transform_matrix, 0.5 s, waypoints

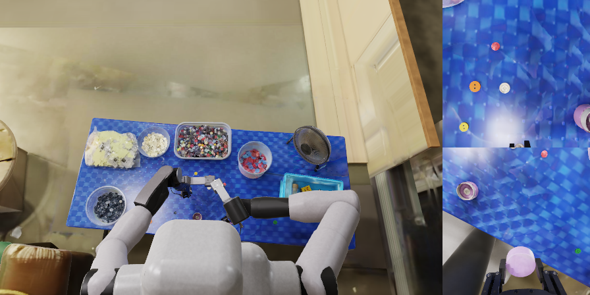R 207 -79 184, 1 0 -100, 44 -90 0, 42. L 353 103 41, 1 -19 -98, -100 -1 -1, 13. Camera 58 -22 1419, 34 -2 -94, -2 -100 1
right matrix: 0.899 0.438 0.005 0.207 0.438 -0.899 0.004 -0.079 0.007 -0.001 -1.000 0.184; gripper: 0.042
left matrix: 0.004 -1.000 0.006 0.353 -0.981 -0.005 -0.192 0.103 0.192 -0.005 -0.981 0.041; gripper: 0.013

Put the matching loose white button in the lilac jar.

right matrix: 0.899 0.439 0.006 0.208 0.439 -0.899 0.005 -0.079 0.007 -0.002 -1.000 0.184; gripper: 0.000
left matrix: 0.060 -0.997 0.044 0.251 -0.886 -0.073 -0.458 0.094 0.460 -0.012 -0.888 0.071; gripper: 0.010
